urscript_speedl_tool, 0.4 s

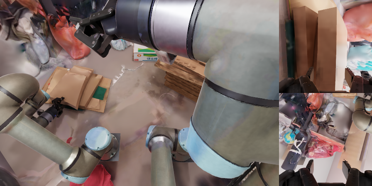R -92 174 268, -76 30 58, -47 35 -81, 60. L -538 1059 509, 20 48 85, 10 -87 47, 63. Camera 1202, 1 87 49, 100 -1 0

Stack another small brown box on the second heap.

speedl(in_tool([0.000, 0.000, 0.000, 0.00, 0.00, 0.00]), a=5) # right
rq_move(79) # right
speedl(in_tool([0.001, 0.015, 0.050, -0.65, 0.00, 0.00]), a=5) # left
rq_move(71) # left
